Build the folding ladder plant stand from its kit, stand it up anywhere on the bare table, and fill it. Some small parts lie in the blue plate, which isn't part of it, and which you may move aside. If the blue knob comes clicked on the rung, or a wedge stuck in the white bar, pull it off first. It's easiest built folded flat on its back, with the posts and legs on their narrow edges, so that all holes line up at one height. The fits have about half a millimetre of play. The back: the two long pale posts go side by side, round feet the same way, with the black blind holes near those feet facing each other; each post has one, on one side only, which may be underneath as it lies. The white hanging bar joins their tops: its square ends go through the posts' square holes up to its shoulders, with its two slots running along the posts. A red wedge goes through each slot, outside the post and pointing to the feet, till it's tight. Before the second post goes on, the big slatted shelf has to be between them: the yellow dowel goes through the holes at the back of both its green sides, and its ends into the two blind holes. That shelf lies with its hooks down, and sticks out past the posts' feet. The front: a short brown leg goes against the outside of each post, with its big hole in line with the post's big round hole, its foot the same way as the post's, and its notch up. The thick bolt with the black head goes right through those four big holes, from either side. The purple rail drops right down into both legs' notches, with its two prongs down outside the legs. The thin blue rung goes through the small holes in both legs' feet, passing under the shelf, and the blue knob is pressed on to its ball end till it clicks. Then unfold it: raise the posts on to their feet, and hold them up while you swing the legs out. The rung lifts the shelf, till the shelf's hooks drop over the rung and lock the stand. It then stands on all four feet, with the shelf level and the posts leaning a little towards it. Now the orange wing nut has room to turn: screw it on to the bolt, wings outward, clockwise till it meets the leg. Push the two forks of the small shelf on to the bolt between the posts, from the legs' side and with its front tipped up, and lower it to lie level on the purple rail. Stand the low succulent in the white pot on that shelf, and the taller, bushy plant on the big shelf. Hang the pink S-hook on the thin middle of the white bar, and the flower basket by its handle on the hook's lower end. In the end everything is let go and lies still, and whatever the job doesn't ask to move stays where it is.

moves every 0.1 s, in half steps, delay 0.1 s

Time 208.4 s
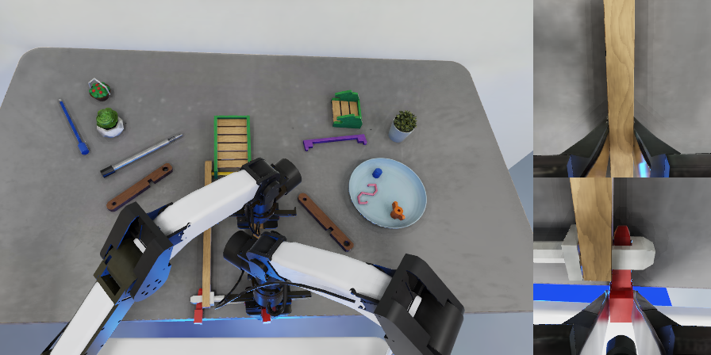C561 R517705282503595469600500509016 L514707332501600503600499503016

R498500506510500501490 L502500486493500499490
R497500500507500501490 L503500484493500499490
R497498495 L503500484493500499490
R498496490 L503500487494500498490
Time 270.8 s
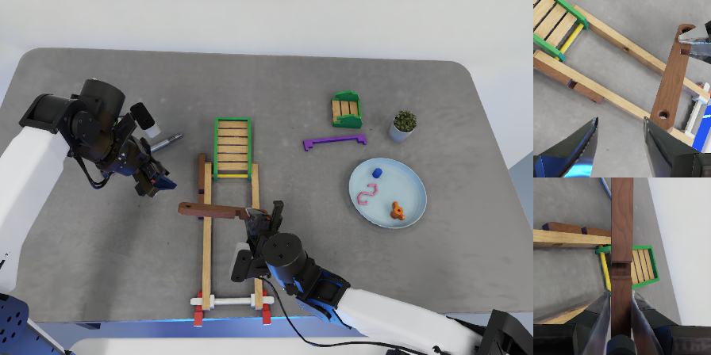C561 R508674326458543580520418554014 L470657334555583506550473417035

R548520483474538515490
R544518488474536515490
R540514492476536516490
R537514497476536516490
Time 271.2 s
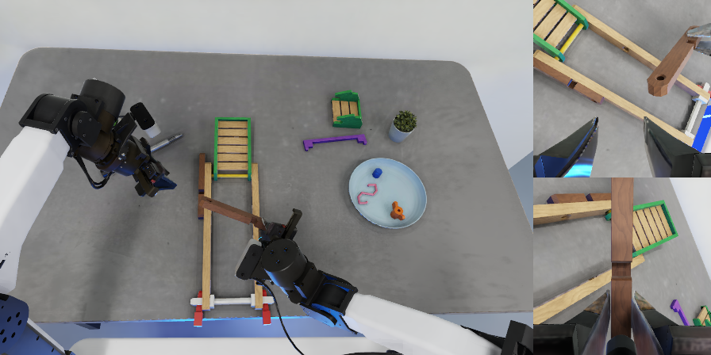C561 R515679322471554579539431561014 L470657334555583506550473417035

R534514500477538515490
R530514504477538515490
R528516507476538514490
R524518512476536514490
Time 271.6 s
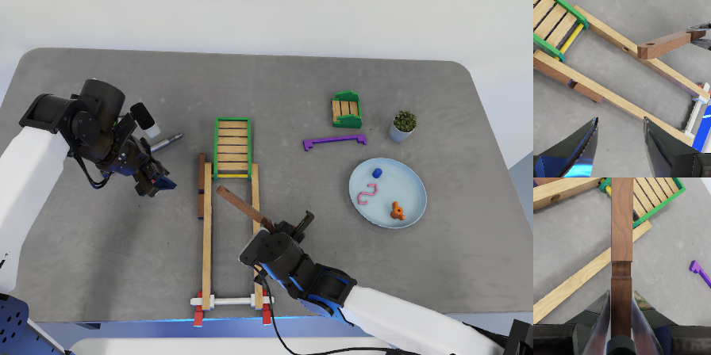C561 R520681323483564575558444560014 L470657334555583506550473417035

R520518514474534515490
R514518517474534515490
R509518521474534515490
R506518524476534514490
